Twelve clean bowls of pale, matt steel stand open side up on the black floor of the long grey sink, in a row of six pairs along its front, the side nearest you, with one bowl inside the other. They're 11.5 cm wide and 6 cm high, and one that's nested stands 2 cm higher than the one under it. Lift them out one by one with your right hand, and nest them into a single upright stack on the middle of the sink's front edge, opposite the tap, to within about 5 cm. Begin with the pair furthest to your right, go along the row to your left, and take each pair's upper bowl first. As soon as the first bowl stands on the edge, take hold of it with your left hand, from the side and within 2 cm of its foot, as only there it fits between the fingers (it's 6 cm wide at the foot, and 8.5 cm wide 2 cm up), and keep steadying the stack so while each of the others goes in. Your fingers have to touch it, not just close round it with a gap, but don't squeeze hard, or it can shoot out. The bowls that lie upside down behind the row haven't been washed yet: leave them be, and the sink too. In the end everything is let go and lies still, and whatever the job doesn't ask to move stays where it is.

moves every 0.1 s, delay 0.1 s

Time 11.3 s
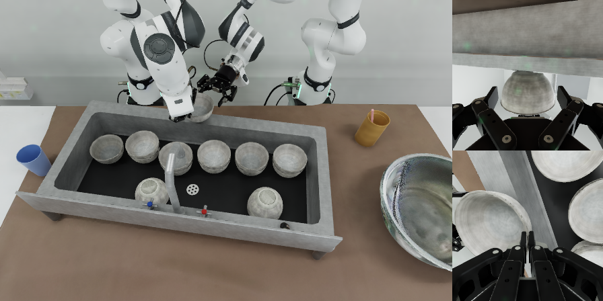C554 R473679415509595530451531418005e415585498 L488688440452511413588502452087e593588506

hold
R499502501500500498494
R498505502500500497494
R498506502501500496494
R498507503501500496494
R498507503500499496494
R499506503500499497494
R500506502499499497494
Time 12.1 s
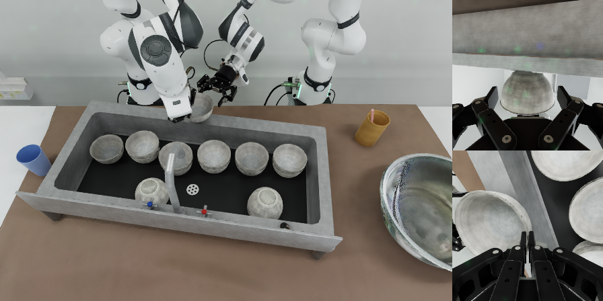C554 R472679415510594531451532419005e415585498 L488688440452511413588502452087e593588506

R500505502499499497494
R500504501499499497520
R499503501499499498520
R497494499499499498520
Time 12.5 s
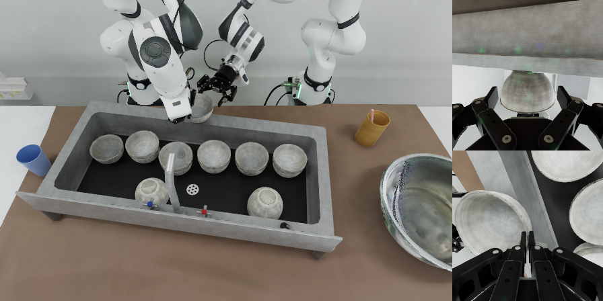C554 R473680415511594531451533419011e415585498 L488688440452511413588502452087e593588506

R495486496499500499508
R484481491499499499500
R474478486
R462483484500498499500 L499498498
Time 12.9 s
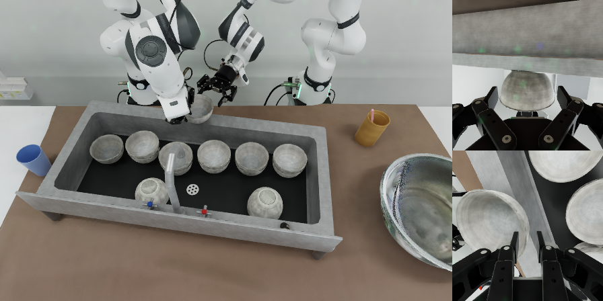C554 R471679413513594531452533419025e414585498 L488688440452511413588502452087e593588506

R454490483 L498497496
R451497484499497501500 L496496494
R464499490499497502500 L497496494
R464503491499497503500 L495498490
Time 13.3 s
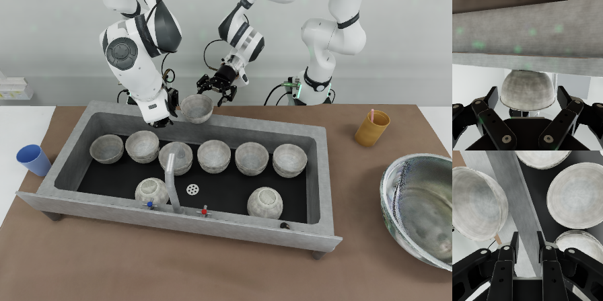C554 R459677408516594530454534418025e412585498 L487688440452511413588502452087e593588506

R461507492499496504500 L493500486
R454512490499496504500 L491502483
R460511492499497504500 L491505485
R459514490499497504500 L490509485
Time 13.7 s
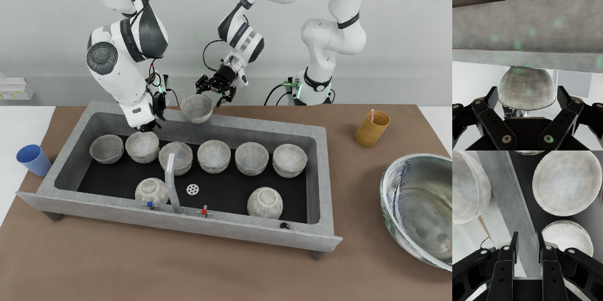C554 R450678405517594530455534417025e411585497 L486686437452509413588502452087e593588506

R458516488499497504500 L489511486
R454519486498497504500 L488513485
R460518487499497505500 L490512486
R459519486499497505500 L491513488
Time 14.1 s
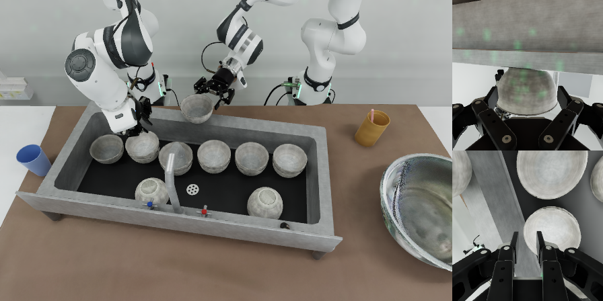C554 R439681403518594530457534417025e410585497 L485686434452509413587502451087e592589503

R458520485499496505500 L492513490
R453522483499496505500 L493512492
R460519486499497506500 L494511493
R459519486500497506500 L495510494
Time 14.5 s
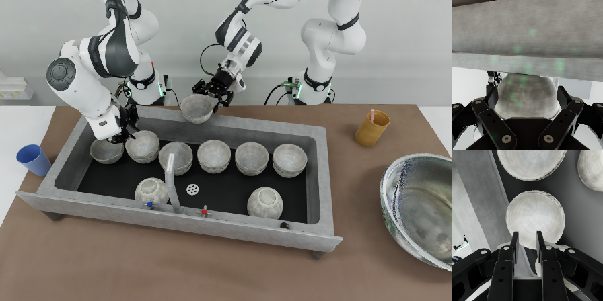C554 R428686399518594529458534416025e410585495 L484687432451510413587502451087e591589500

R458519485500497505500 L495510495
R454521483499497505500 L496511495
R461517485500497505500 L496510495
R461517484500497504500 L496510496
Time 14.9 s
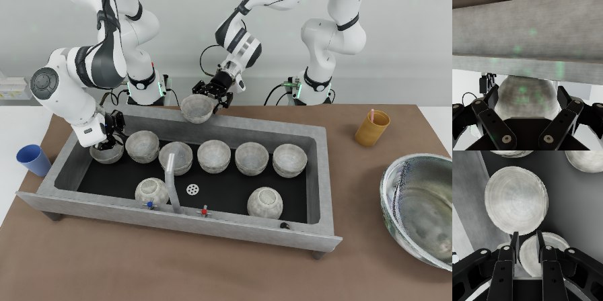C554 R417691397517595528459533415025e411586491 L483688432451511413587502451087e591590499

R461517482500497504500 L496510496
R460517480500498503500 L496509496
R467514482500498503500 L495509496
R470513483501498503500 L495508496
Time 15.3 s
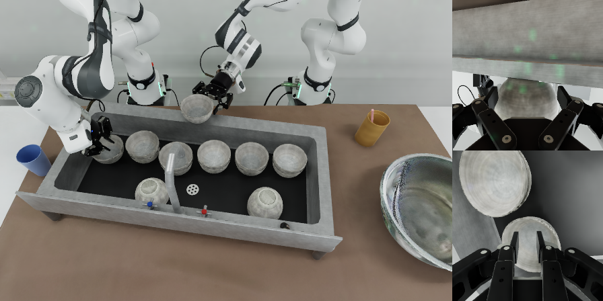C554 R406695394516595527461532414025e413587487 L483689432451511413587502451087e590590498

R475512484501498503500 L495508496
R478511484500498503500 L496507496
R480510485500499503500 L496507496
R483509487501499503500 L496507497
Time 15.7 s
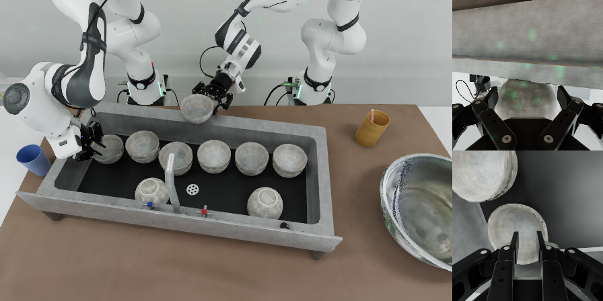C554 R399698392516595527462531413025e414589483 L483690431452511413587502452087e590590497

R487506488501499503500 L497506498
R489506489501499503500 L498504499
R490507490501499503500 L499504501
R489508490 L501504502
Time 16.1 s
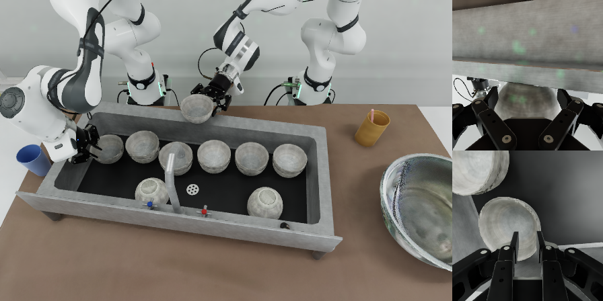C554 R396700391515595527462531413025e415590481 L482690430453510413588501452087e589591494

R488508490 L501504503
R489507490 L501504503
R492505491 L501504503
R494504491 L501504503
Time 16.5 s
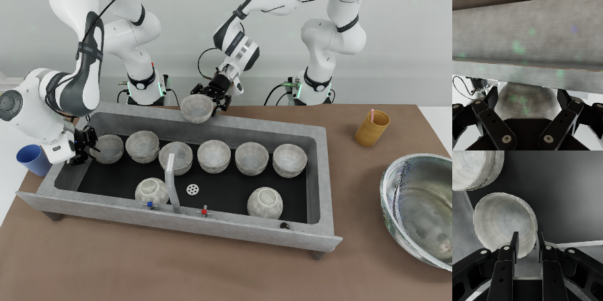C554 R394702391515595527462531413025e416591479 L482690430453510412588501453087e589591494

R496503492 L501504503
R496502492 L501504503
R496502492 L501504503
R496502493 L501504503
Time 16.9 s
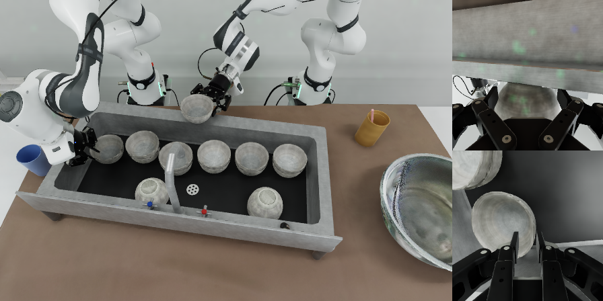C554 R394702390515595527462531413025e416591479 L482690430453510412588501453087e589592494

R497502495 L501504503
R498501498 L501504503
L501504503
R500498502 L501504503
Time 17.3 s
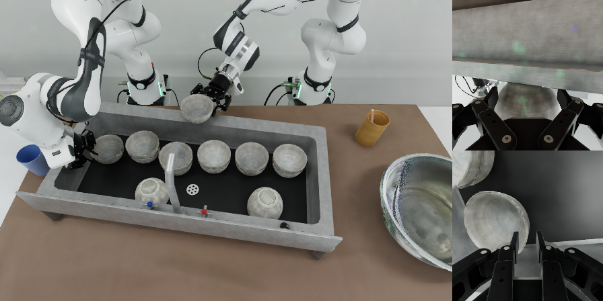C554 R393703388512595528462530413025e418592476 L482690430453510412588501453087e589592494

R501497503 L501504503
R502497503 L501504503
R502498502 L501504503
R502498502 L501504503
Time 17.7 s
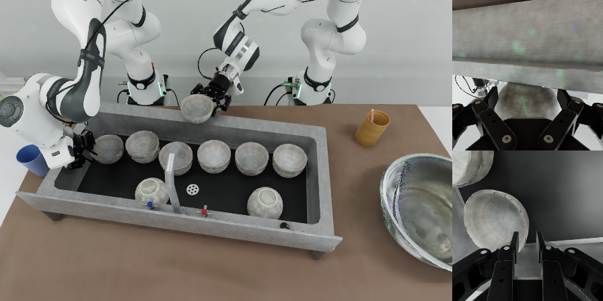C554 R392703388512595528461531413025e418593476 L482690430453510412588501453087e589592494

R502498501 L501504503
R502498501 L501504503
R502498501 L501504503
R502498501 L499502498
R502499501 L498501494
R502499501 L498500494
R502499501 L496500491
R502499501 L495500490
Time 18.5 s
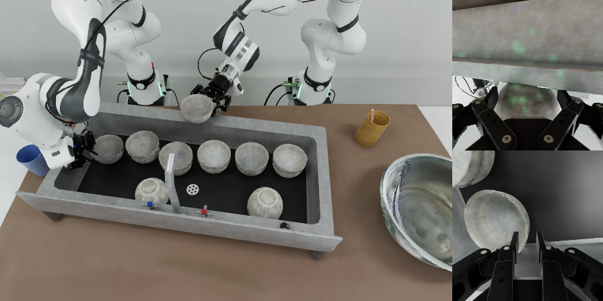C554 R392703388512595528461531413025e418593476 L482690429452510413588501452087e589592494

R502499501 L496500491
R501499501 L495501491
R501499501 L495501490
L496501492
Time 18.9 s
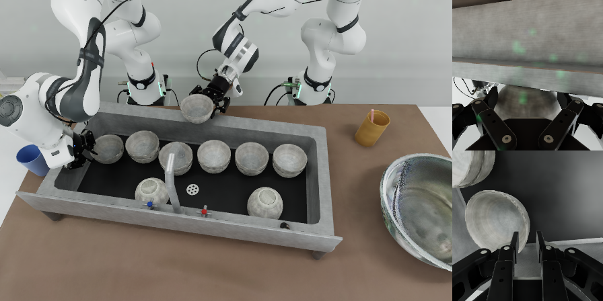C554 R392702388513595528462531413025e418592476 L481690427452510413588502452087e588592493

L496501492
R501501502 L496501492
R501501502 L497501493
R500501502 L497501494
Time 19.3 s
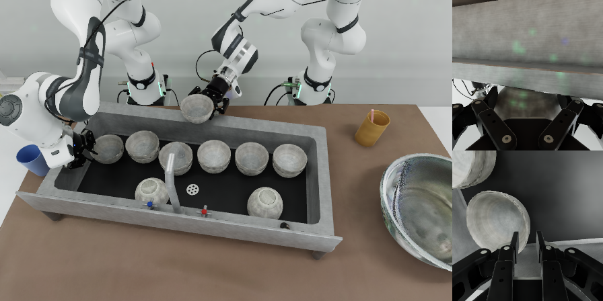C554 R393702388513595528462531413025e418592476 L480690426452510413588502452087e588593492

R500501502 L498501495
L499501496
L499501497
L499501497
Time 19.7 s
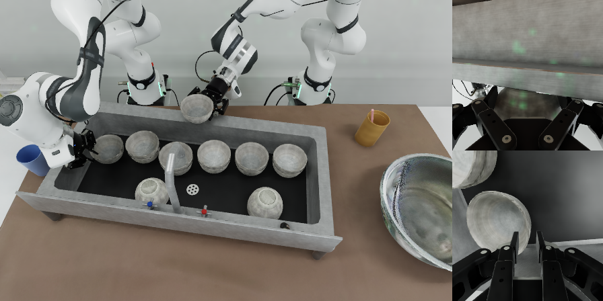C554 R393702389513595528462531413025e418592476 L479690425452510413588502452087e588593491

L499501497
L500501497
L500501498
hold
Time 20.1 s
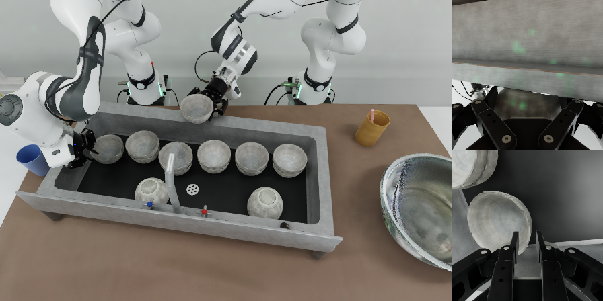C554 R393702389513595528462531413025e417592477 L479690425452510413588502452087e588593491

hold
hold
hold
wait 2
R500511502 L501501500500500500494
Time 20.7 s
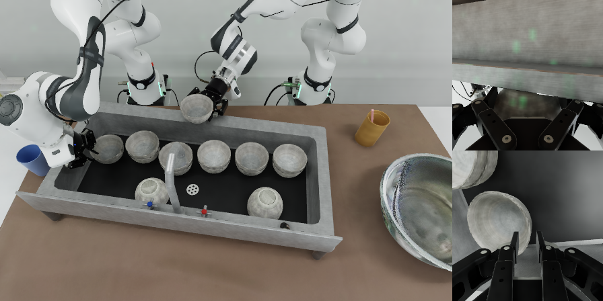C554 R393702389513595528462531413025e417592477 L479690424452511413588502452087e588593491

R502522506 L500500500500500500494
R503525507 L500500500500500500494
R503524507
R502515503
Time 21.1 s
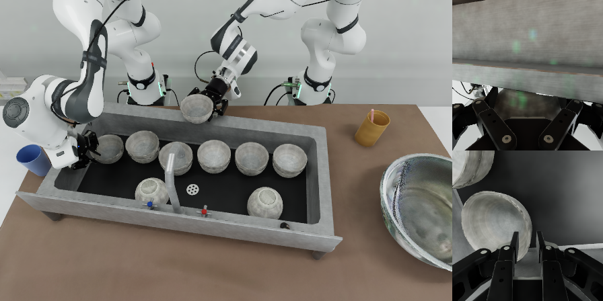C554 R394707390513595528462531413025e418592477 L479690424452511413588502452086e588593490

R501508500
R500504498
R500503497
R500503497
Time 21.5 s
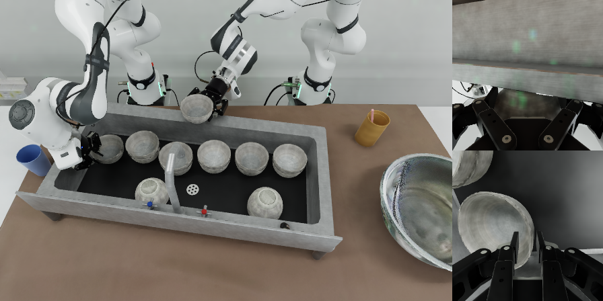C554 R394709392512595528462531413025e418592477 L479690424452511413588502452086e588593490

R500503497
R500502497500500499474
R500501497500500499474
R499497497500500499477
R499494498500499500492
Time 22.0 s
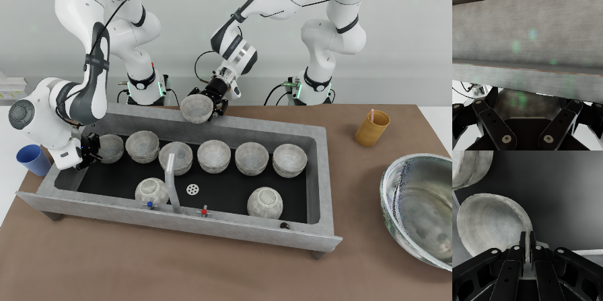C554 R394709391513595528462531413005e418592477 L479690424452511413588502452086e588593490

R499480499
R500466499
R505453502
R508443507
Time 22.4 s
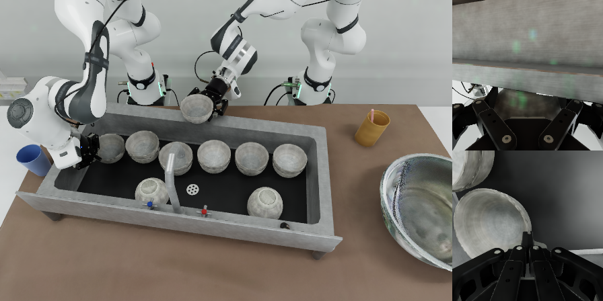C554 R395707390513595527462530413002e417592478 L479690424452511413588502452086e588593490

R508443510
R513444513
R516448515
R519450517
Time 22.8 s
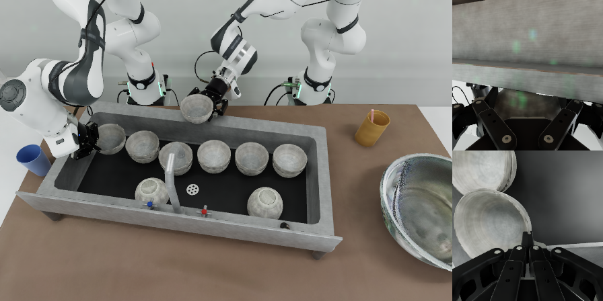C554 R400693391514595527463530412002e414589484 L479690424452511413588502452086e588593490

R513462514
R516465514
R520465514
R525463516501500503497
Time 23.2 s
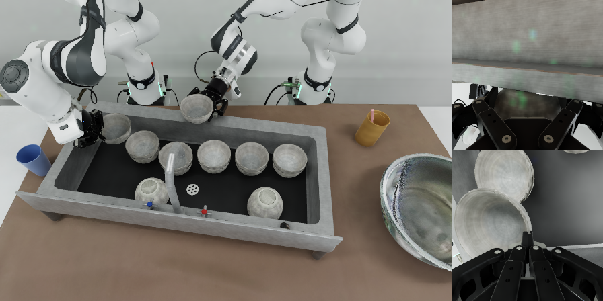C554 R406683394515595527463531412002e410586491 L479690424452511413588502452086e588593490

R519469513
R520469514
R522469515
R527467516
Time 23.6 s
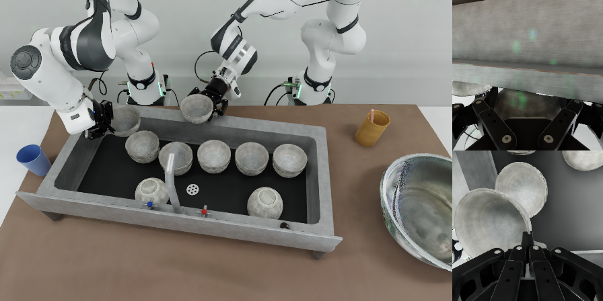C554 R416676396515595527463531412002e408585495 L479690424452511413588502452086e588593490

R520473514501500503497
R522474514501500503497
R523475514501500503497
R529473515501500503497
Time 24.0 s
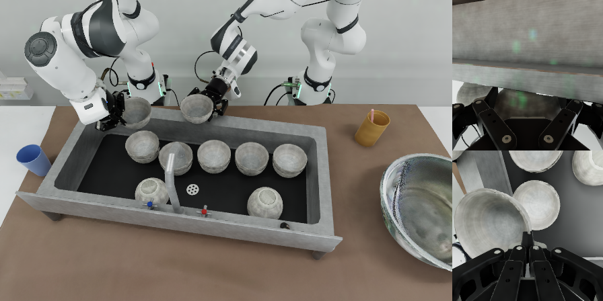C554 R425670399516595527463531413002e406585499 L479690424452511413588502452086e588593490

R521477512500500503497
R524477513
R527478514
R532477516
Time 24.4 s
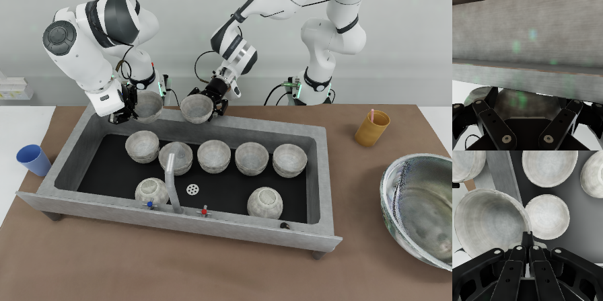C554 R435666402515595527463531412002e406584500 L479690424452511413588502452086e588593490

R524481513
R527482513
R530483513
R536483515
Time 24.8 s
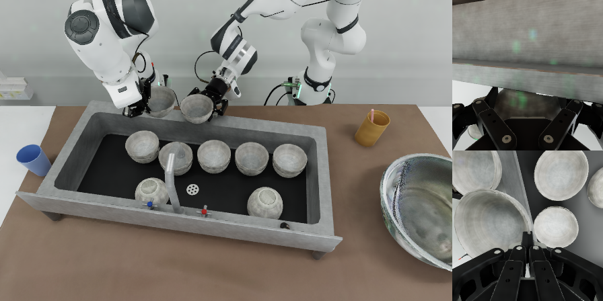C554 R445663405514595527463530412002e406584502 L479690424452511413588502452086e588593490

R529484513
R531486514
R534488514
R537489515
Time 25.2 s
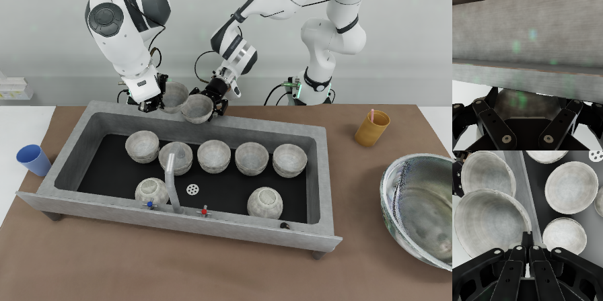C554 R456661408513596527463530412002e408584502 L479690424452511413588502452086e588593490

R529491511
R525494509
R522496506
R520498504
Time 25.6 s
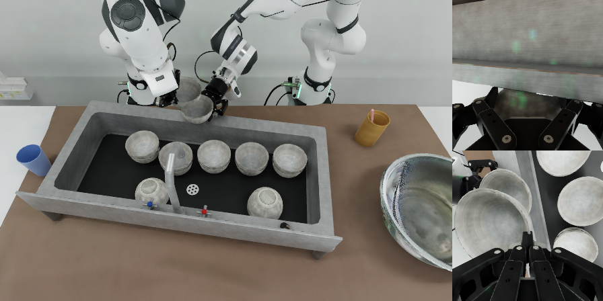C554 R465660412513595528463530412002e409584502 L479690424452511413588502452086e588593490

R519500503
R516501502
R511501501
R509504500
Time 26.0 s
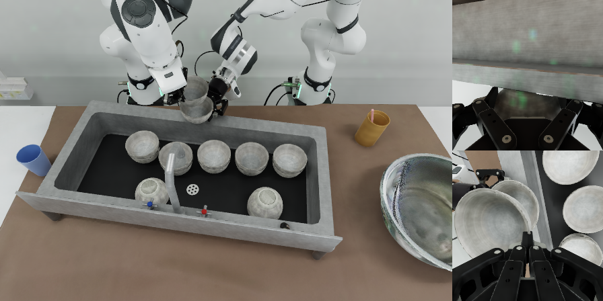C554 R470660414513595527463530412002e409584502 L479690424452511413588502452086e588593490

R508506499
R508508499
R509509500
R509508500
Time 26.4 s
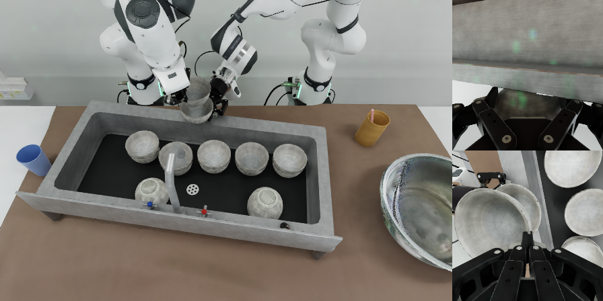C554 R472661414513595527463530412002e410584502 L479690424452511413588502452086e588593490

R507506500
R505504499
R504502498
R503501498
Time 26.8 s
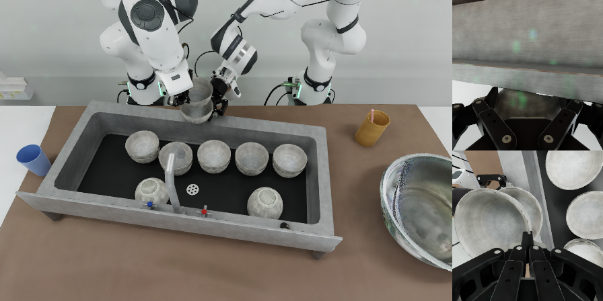C554 R474662415513595527463530412002e410584502 L479690424452511413588502452086e588593490

R503501498
R502501498
R501501497
R501500497
R501499498
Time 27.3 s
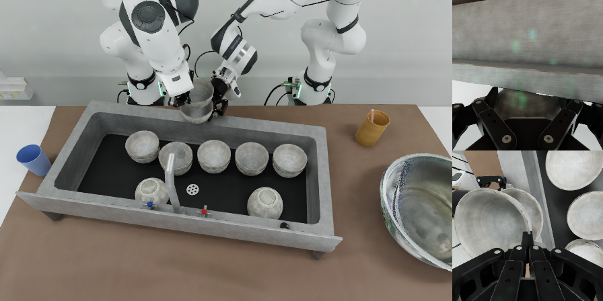C554 R474663415513595528462531413002e411584502 L479690424452511413588502452086e588593490

R500498498
R500497498
R499498499
hold
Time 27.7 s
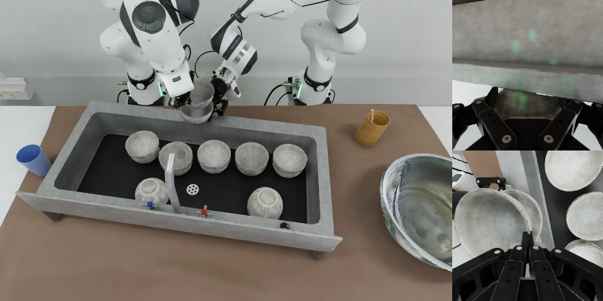C554 R474663414514595527462530413002e411584501 L479690424452511413588502452086e588593490

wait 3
R497510502499500499497
R496521503498500498497
R496531504497500498497
R496537505497499497497
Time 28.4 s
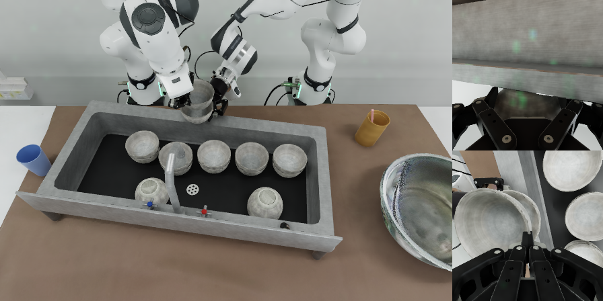C554 R474665414514595527461530413002e411584501 L479690424452511413588502452086e588593490

R496531507498498497497
R496522507498498497497
R497512506498498497497
R498505505498498497497
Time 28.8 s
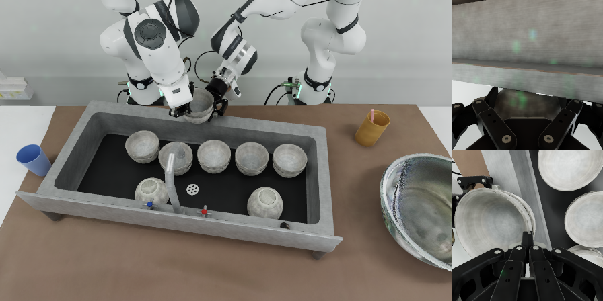C554 R474673414514596526460529413002e411584501 L479690424452511413588502452086e588593490

R499502505498497497497
R499501505498497497497
R499501505498497497523
R499500505498497497523
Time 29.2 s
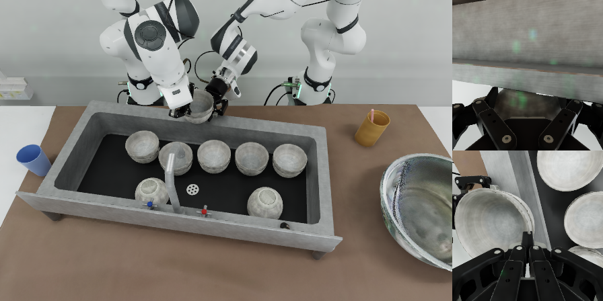C554 R474674414514596525461529413003e411584501 L479690424452511413588502452086e588593490

R496493503499498498523
R494486501499499498510
R485481495
R476479490500501500500
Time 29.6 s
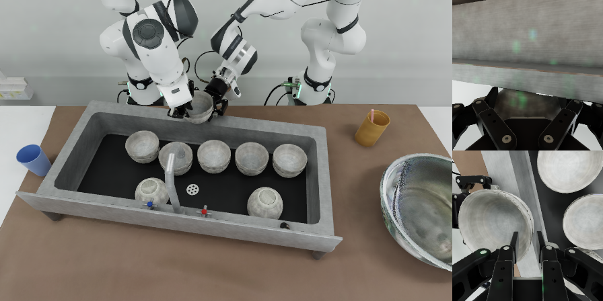C554 R473673413516596524462528412026e410584502 L479690424452511413588502452086e588593490

R465487484501502501500
R458496480502502502500
R459503480502502502500
R459511481502502503500
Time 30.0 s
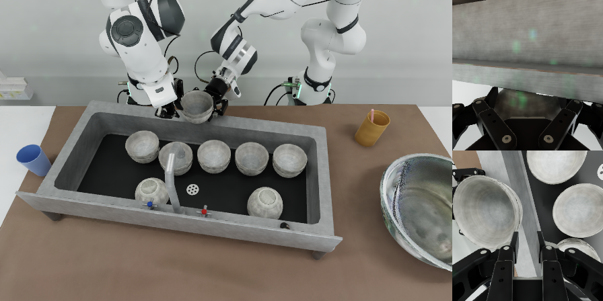C554 R465670409519595524461529413026e408584502 L479690424452511413588502452086e588593490

R460517480502502504500
R459524480502502505500
R468523483502501505500
R467526482502501505500
